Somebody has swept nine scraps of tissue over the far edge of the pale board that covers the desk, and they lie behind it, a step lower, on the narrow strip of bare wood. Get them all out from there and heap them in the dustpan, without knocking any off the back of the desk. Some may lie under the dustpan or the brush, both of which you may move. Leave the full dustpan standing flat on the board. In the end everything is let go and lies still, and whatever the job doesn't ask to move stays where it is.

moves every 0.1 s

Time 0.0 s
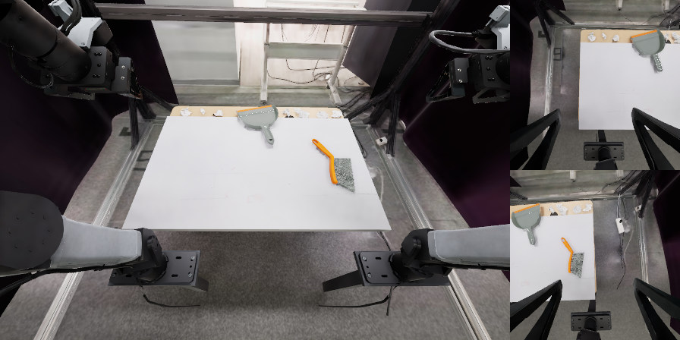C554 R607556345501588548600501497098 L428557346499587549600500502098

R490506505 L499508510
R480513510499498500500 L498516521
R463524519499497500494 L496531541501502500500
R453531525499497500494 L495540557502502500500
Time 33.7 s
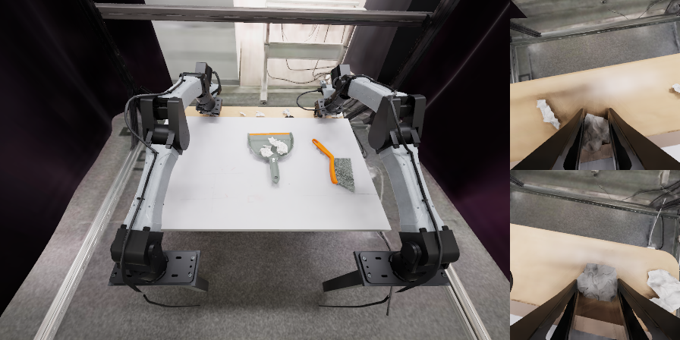C554 R577638435490587548598500521054 L457639436508588548598500483034

R507538477487500498500 L501543472485500502500
R507538477487500498500 L501543472485500501500
R507538477487500498500 L501544471485500501500
R507538477487500498500 L501544471485500502500
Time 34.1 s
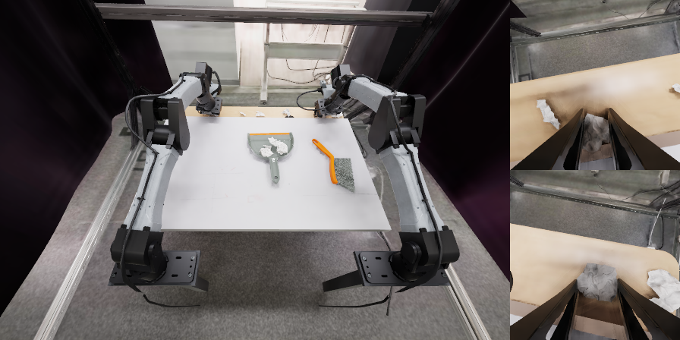C554 R577638435490587548598500521054 L457639436508588548598500483034

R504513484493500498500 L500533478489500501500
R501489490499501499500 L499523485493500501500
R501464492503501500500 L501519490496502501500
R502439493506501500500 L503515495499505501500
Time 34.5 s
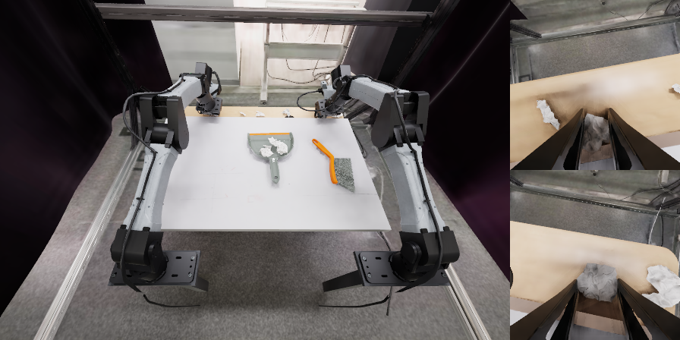C554 R578638433491587548598499520054 L457639436508587549598501482034

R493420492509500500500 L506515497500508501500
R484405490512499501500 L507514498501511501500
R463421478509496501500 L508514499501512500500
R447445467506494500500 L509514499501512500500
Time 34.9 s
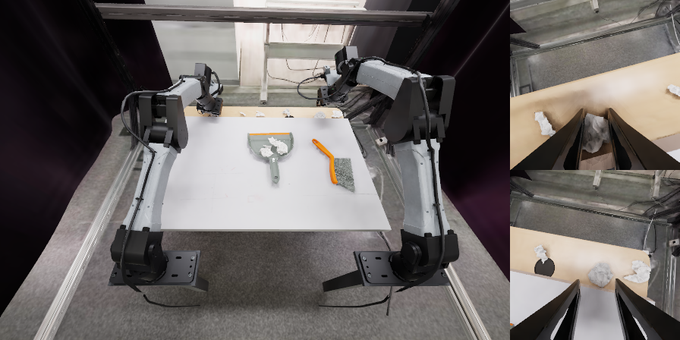C554 R571618428490584553598498522048 L458638438513584553596502473034

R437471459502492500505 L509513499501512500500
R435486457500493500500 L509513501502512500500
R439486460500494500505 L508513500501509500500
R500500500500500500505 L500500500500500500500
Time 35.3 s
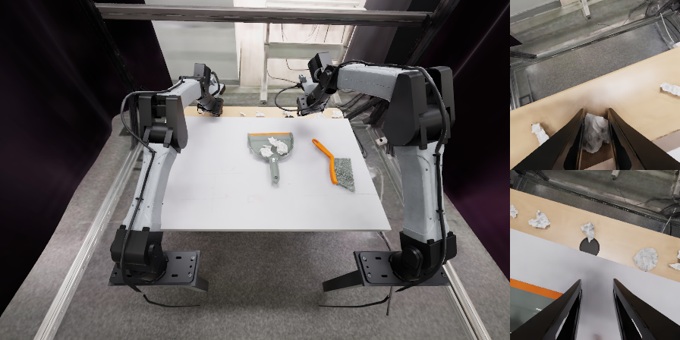C554 R548620413486587547594498533042 L460638440517582554593504465034

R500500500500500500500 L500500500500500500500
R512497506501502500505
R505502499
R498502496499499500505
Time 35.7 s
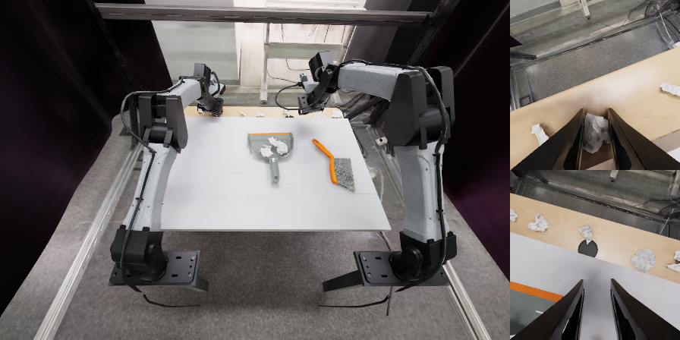C554 R551620415486587548595498531036 L460638440518582554593504464034

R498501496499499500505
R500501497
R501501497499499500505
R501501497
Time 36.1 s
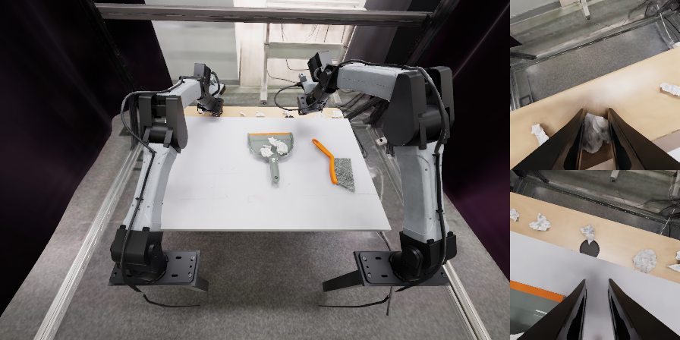C554 R550620415486587548595498531030 L460638440518582554593504464034

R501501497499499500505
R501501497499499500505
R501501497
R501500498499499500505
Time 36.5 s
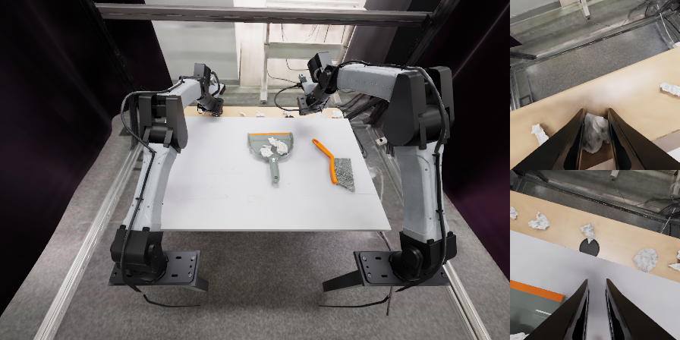C554 R550620414486587547595498531024 L460638440518582554593504464034

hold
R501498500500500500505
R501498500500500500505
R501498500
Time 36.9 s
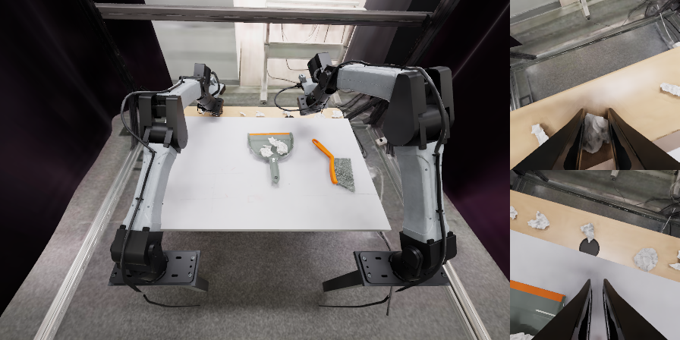C554 R550620414486587547595498531017 L460638440518582554593504464034

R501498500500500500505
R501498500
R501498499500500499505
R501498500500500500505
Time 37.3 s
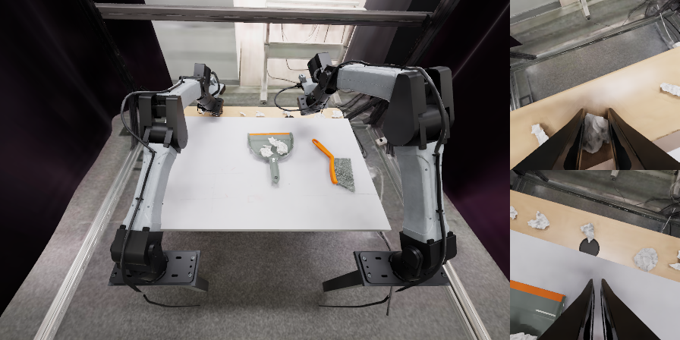C554 R550620414486587547595498531011 L460638440518582554593504464034

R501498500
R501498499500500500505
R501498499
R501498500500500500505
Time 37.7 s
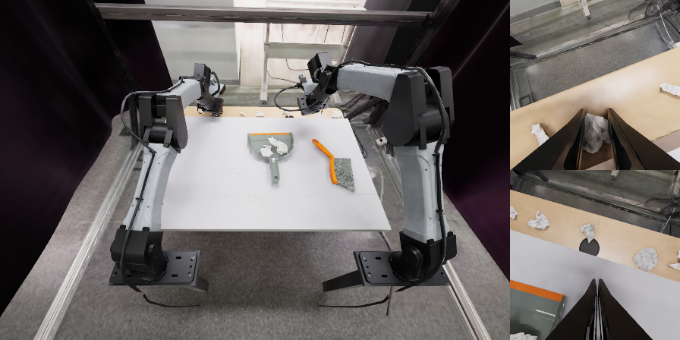C554 R550620414486587547595498531005 L460638440518582554593504464034

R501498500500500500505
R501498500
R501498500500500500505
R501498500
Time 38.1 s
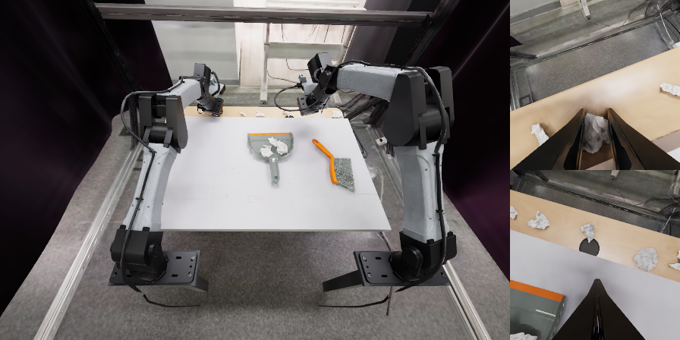C554 R550620414486587547595498531000 L460638440518582554593504464034

R501498499500500500505
hold
R509496504500500500540 L500507497497500500540
R517493508499500500540 L500514494495500501540
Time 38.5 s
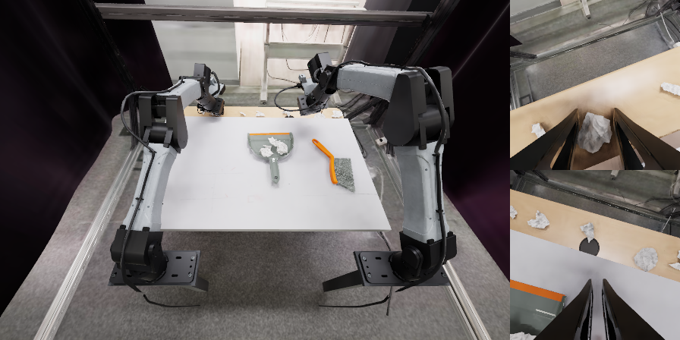C554 R551620414487587547595498531027 L460638440517582554594504465060

R531492516498499499540 L501513498498500500526
R544491524498499500539 L502512500500500500500
R551505525496499500530 L503512499
R552519519494498499512 L503512498
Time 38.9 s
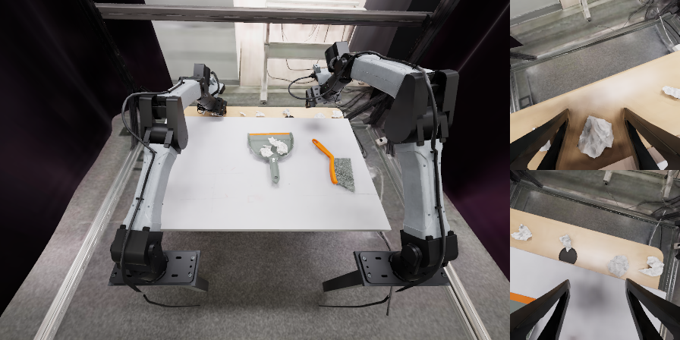C554 R566616424488587549596497528076 L460638441518581556594503465074

R538527511493496499500 L502512496
R525526506493495500500 L501512494497501501500
R511516502495496500500 L501512494497501501482
R499506500498496501500 L502512494497501501482
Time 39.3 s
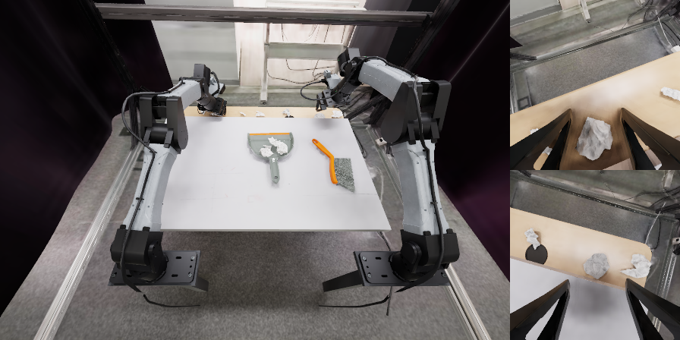C554 R577624427489589543596498529077 L460638441519581556594502465063

R495501498499496501500 L501511495497501502490
R495499499499497501500 L498511495497500502500
R495500499 L498511495497500502500
R495499500 L498511495497500502500
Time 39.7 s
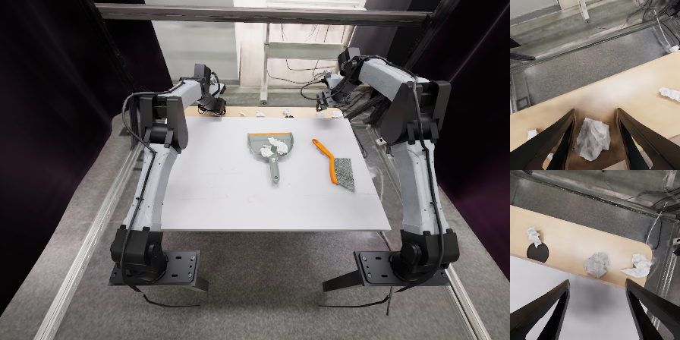C554 R577623426489590543595498530077 L461638441519581556594502465057

R495502500 L498511495497500502500
R495503499 L498511495497500502500
R495504500 L499499496499500502500
R495504500 L499487498501500502500
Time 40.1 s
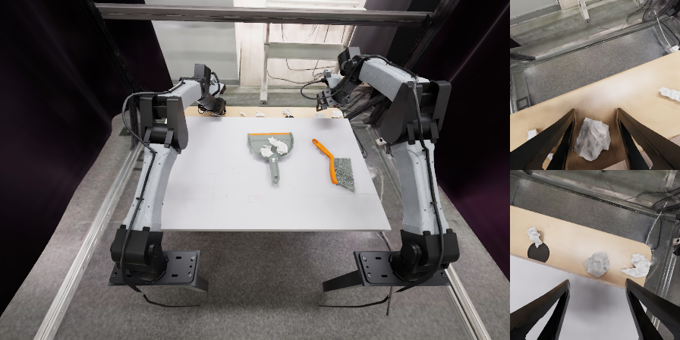C554 R577623426489590543595498530077 L461638441519581556594502465057

R495504500 L499471497503498501500
R495504500 L499455496505496501500
R495503500 L499454492503488500506
R495503500 L500453494503482499506
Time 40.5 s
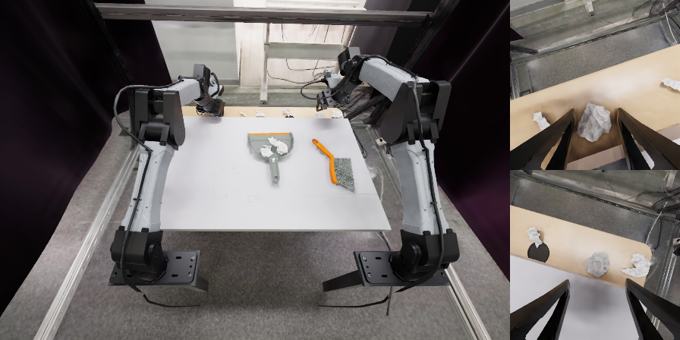C554 R577623426489590543595498530077 L458638437513584553596503471061

R495503500 L502453496503477497508
R495504500 L505454494503475497505
R495503500 L505455493503474496508
R496503500 L502455492503473496506
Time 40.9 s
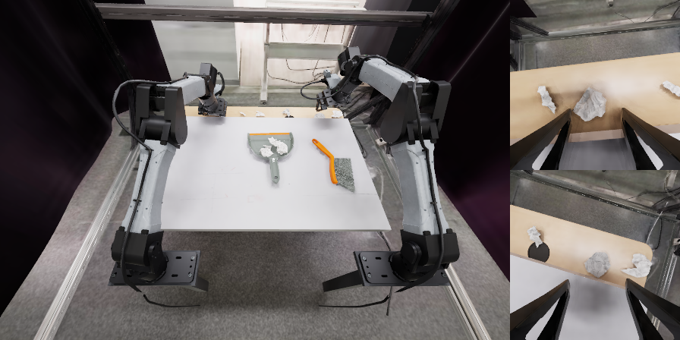C554 R576623426488590543595498530077 L459636432501587550600503493070

R496503500 L500455494504476496506
R496503500 L499457496504480497500
R496503500 L500458500506486497500
R496503500 L501461503506491497500
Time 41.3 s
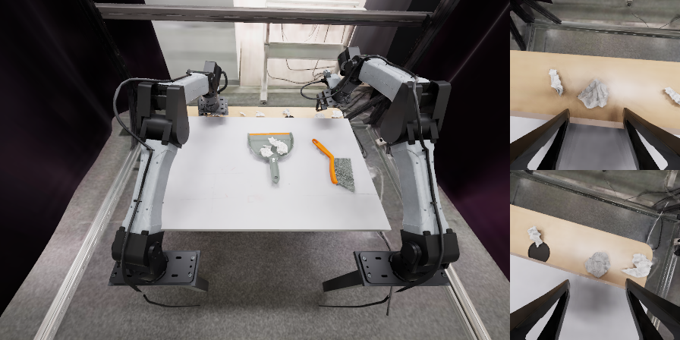C554 R576623426488590543595498530077 L458635429492588547599503511074

R496503500 L503463504506495497500
R496503500 L503464504506497498500
R496503500 L504464504506498498500
R497502501 L504464504506499498500
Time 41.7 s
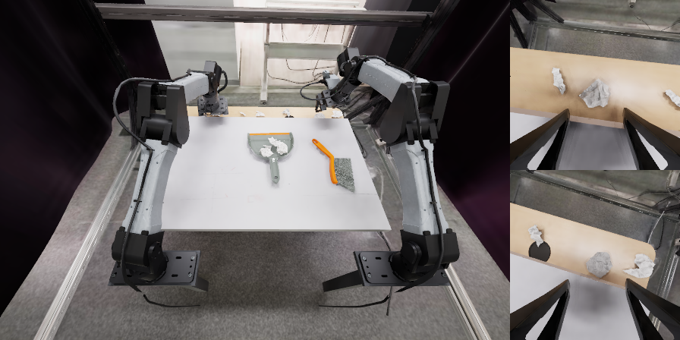C554 R576624426488590542595499531077 L457634429491588548599503513074

L504464504506499498500
R500498501 L504464504506499498500
L504464504506499498500
L504464504506499498500
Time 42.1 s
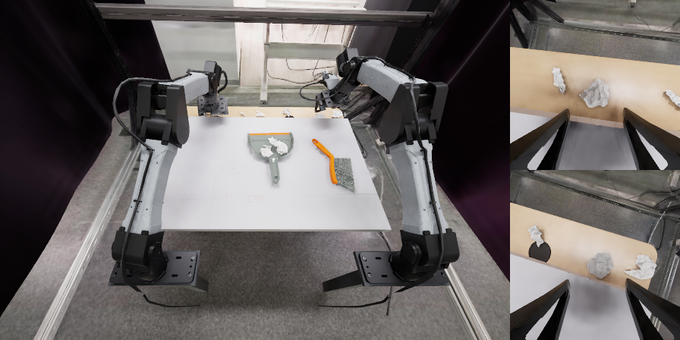C554 R575624426487590542595499531077 L457634429491588547599503513074

L504464504506499498500
L505466506506500498500
L505473507506500498500
L504484506504500499500
